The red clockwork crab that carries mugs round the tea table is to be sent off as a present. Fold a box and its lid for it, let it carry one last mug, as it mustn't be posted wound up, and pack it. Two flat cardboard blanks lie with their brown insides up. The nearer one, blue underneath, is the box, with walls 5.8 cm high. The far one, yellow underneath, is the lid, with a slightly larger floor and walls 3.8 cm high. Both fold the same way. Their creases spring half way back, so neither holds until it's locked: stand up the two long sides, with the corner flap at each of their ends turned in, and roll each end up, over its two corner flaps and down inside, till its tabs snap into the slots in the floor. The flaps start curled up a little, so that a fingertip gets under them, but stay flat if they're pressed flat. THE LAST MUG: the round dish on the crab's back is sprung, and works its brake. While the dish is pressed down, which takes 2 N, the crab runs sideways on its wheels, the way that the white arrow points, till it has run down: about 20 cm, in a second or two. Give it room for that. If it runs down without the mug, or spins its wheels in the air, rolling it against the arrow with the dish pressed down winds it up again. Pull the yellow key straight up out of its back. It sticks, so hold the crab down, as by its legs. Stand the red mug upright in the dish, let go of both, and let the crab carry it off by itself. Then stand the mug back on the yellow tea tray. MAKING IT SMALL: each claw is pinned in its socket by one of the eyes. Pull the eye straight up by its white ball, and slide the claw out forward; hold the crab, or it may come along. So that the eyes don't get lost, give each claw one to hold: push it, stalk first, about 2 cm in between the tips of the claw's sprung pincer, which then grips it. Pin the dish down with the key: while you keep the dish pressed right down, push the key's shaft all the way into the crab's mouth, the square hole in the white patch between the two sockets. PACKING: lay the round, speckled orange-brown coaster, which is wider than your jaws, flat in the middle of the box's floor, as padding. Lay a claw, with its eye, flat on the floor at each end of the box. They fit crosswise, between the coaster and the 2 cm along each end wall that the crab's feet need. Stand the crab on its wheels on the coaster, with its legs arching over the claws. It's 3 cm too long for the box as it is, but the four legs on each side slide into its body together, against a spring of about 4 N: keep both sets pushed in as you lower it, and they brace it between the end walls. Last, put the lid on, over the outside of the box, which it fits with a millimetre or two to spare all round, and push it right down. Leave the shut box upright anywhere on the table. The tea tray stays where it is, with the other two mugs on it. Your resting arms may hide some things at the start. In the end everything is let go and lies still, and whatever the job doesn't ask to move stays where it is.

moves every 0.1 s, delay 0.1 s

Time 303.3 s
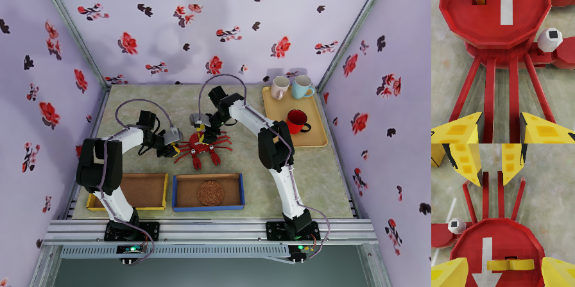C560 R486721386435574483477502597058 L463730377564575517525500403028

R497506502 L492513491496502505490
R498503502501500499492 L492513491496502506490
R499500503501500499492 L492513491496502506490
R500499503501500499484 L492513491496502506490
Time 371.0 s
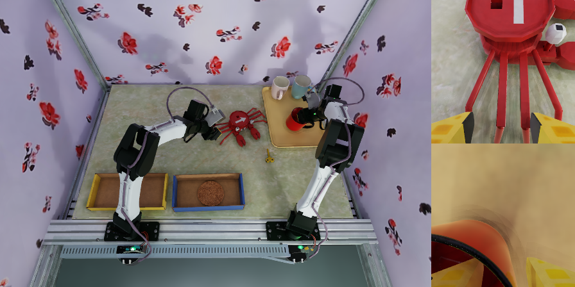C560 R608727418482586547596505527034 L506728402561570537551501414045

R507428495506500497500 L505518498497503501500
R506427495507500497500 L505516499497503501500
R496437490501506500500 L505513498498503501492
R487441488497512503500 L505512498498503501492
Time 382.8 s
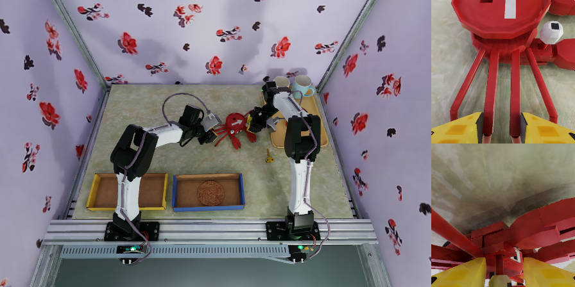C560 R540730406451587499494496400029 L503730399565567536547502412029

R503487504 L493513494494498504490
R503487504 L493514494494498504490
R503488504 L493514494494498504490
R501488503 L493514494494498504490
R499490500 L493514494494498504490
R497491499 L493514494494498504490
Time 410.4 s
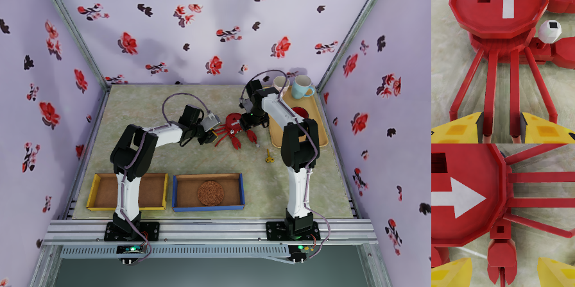C560 R544725402493598516590499544051 L502730398565567535546502411029

R506515484491500497500 L494513495495498504490
R506515484491500497500 L494513495494498503490
R506515484491500497500 L494513495494498503490
R506515484491499497500 L494513495495497504490
R505515485491499497500 L494513495495497504490
R504513487493500497500 L494513495495497504490
R504509490494500498500 L494513495494498503490
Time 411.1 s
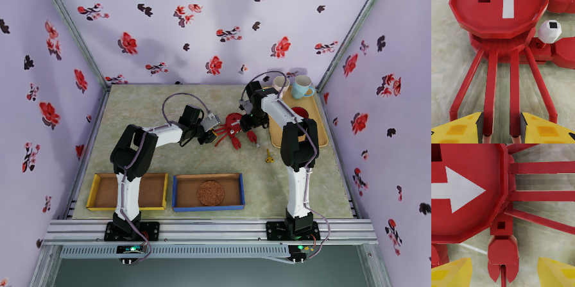C560 R544726401494599512590500544051 L502730398565567535546502411029

R503507491495500498500 L494513495494498503490
R503507491495499498500 L494513495494498503490
R503507492496499499500 L494513495495497504490
R503507493496500499500 L494513495495497504490
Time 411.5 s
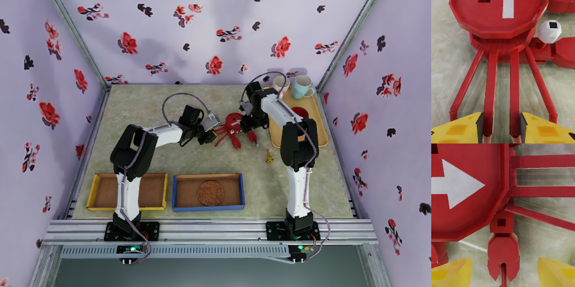C560 R545727400495599511590500544051 L502730398565567535546502411029

R502507493496499499500 L494513495495497504490
R502506493496499499500 L494513495494498503490
R502507493496499499500 L494513495494498503490
R502506493496500499500 L494513495494498503490
R503507493496500499500 L494513495495497504490
R502506493496499499500 L494513495495497504490
R502507493496499499500 L494513495495497504490
R502507493496500499500 L494513495494498503490
R502512493496500499500 L494513495494498503490
R502518493496500499500 L494513495494498503490
R502518493496499499500 L494513495495497504490
R502522493496499499500 L494514495495497504490
R501522495 L494513495495497504490
R501521496 L494513495494498503490
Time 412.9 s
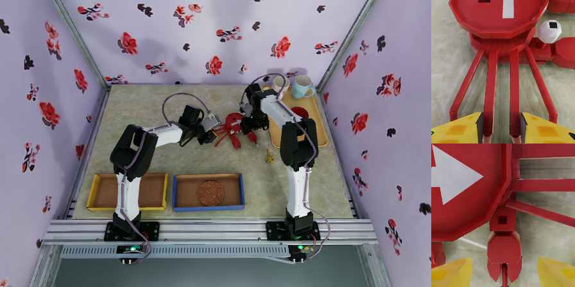C560 R545730399495600508590500544051 L502730398565567535546502411029

R501518497 L494513495494498503490
R500517498 L494513495494498503490
R500517498 L494513495495497504490
R500519498 L494513495495497504490
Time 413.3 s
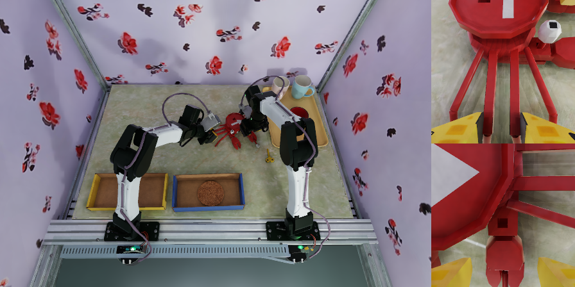C560 R545732398495600508590500544051 L502730398565567535546502411029

R500520497 L494513495495497503490
R500518497499499500494 L494513495494498503490
R500514497499500500494 L494513495494498503490
R500511498499500500488 L494513495495497504490
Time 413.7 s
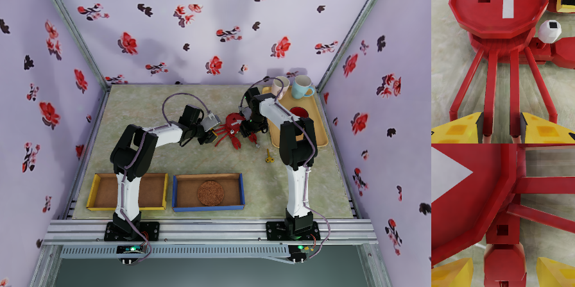C560 R545734398495600508590501544048 L502730398565567535546502411029

R500510498499499500488 L494513495495497504490
R500509498499499500488 L494513495495497504490
R500509498499499500488 L494513495494498503490
R500510497499500500488 L494513495494498503490
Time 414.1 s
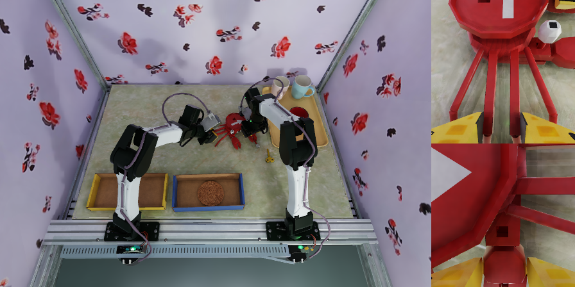C560 R545735398495600508590500544034 L502730398565567535546502411029

R500509497499500500488 L494513495494498503490
R500510497499500500494 L494513495495497504490
R500509497499500500494 L494513495495497504490
R500509497499499500494 L494513495495497504490
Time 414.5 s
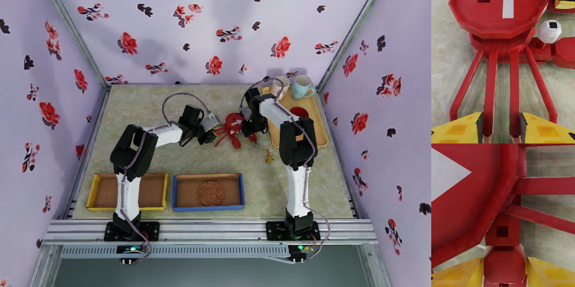C560 R545735398495600508590500544033 L502730398565567535546502411029

R500510497499499500504 L494513495494498503490
R500510497 L494513495494498503490
R500509497 L494513495494498503490
R500509497 L494513495495497504490
R500510497 L494513495495497504490
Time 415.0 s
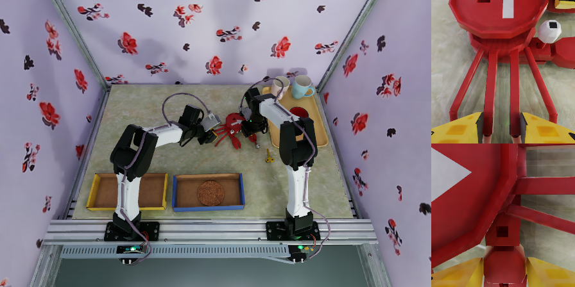C560 R545735398495600508590500544033 L502730398565567535546502411029

R500510497 L494513495495497503490
R500510497 L494513495494498503490
R500509497 L494513495494498503490
R500509497 L494513495495497504490
R500509497 L494513495495497504490
R500509497 L494514495495497504490
R500509497 L494513495494498503490
R505507489 L494513495494498503490
R509505481 L494513495494498503490
R513503474 L494513495494497503490
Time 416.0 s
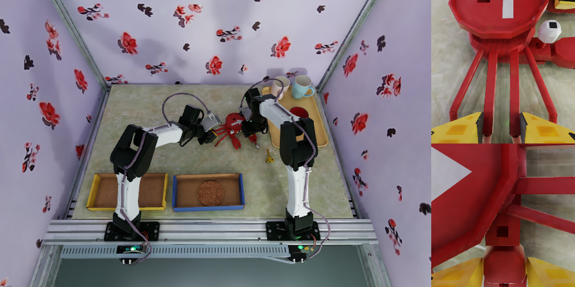C560 R545735398495599510590500544033 L502730398565567535546502411029

R517501468497500499500 L494514495494497503490
R519488465495500498500 L494514496493496503490
R519475462493499497500 L493514497493495502490
R518455465492499497500 L493514499493493503490
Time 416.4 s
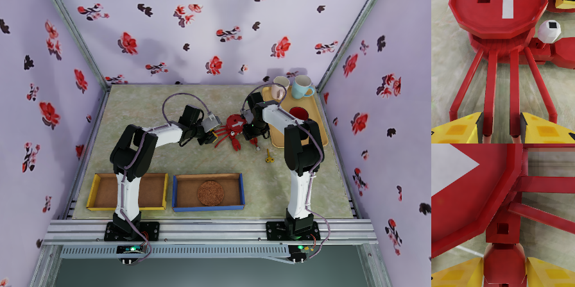C560 R546735395493599515590500544034 L503730397567567532542502409029

R517436468493499497500 L492513502495492503490
R510422469496501499500 L491513503495491504490
R506429482 L491513504495491504490
R502435475502502500500 L491513504495491504490
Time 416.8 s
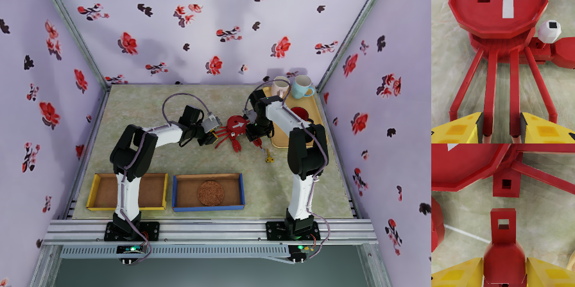C560 R548723388495600509590500544034 L503730396567567531540501409029

R496459463498506499500 L491513504495491504490
R488472455497508499500 L491513503495491504490
R483477452499509500500 L491513504495491504490
R484483450499511500500 L491513504495491504490
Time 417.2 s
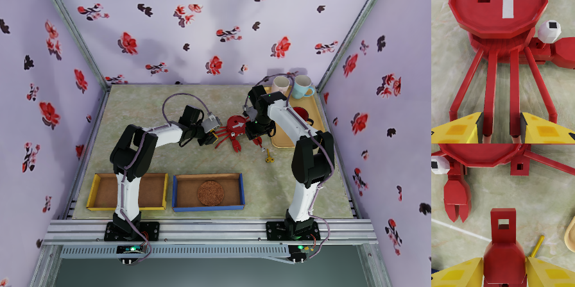C560 R543713378495599509591500541034 L503730396567567531540501409029

R486486452499513500500 L491513504495491504490
R487487456500513499500 L491513503495491504490
R486488457501513499500 L491513504495491504490
R486488457501514500500 L491513504495491504490
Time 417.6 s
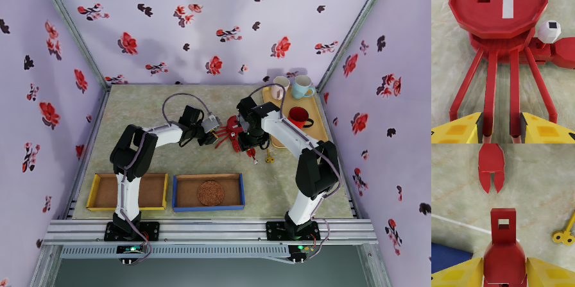C560 R537713366497600508594501535034 L503730396567567531541501409029

R487488458501514500500 L491513504495491504490
R487488459502515500500 L491513504495491504490
R487489459502515500500 L491513503495491504490
R489490460501515500500 L491513504495491504490
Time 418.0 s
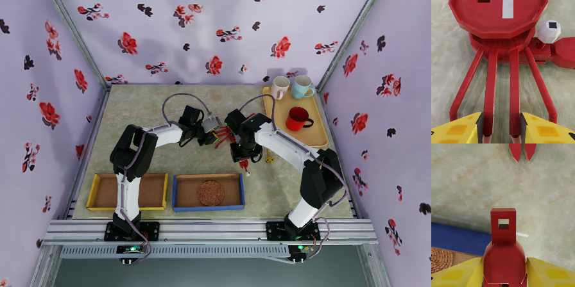C560 R529713354498600508596500527034 L503730396567567531541501409029

R489490460501515500500 L491513503495491504490
R489490460501515499500 L491513503495491504490
R490490459501515499500 L491513504495491504490
R494496463501514499500 L491513504495491504490
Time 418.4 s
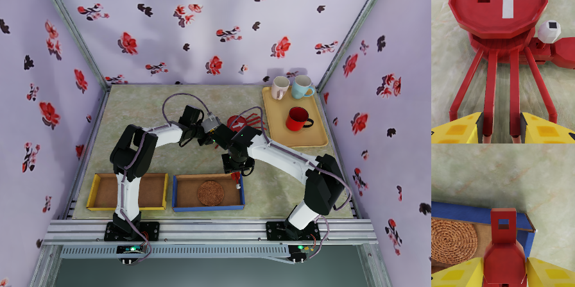C560 R520713340498600508599501517034 L503730396567567531541501409029

R500500470501514499500 L491513503495491504490
R503502477501512499500 L491513504495491504490
R502499485502510500500 L491513504495491504490
R501500493503507501500 L491513504495491504490
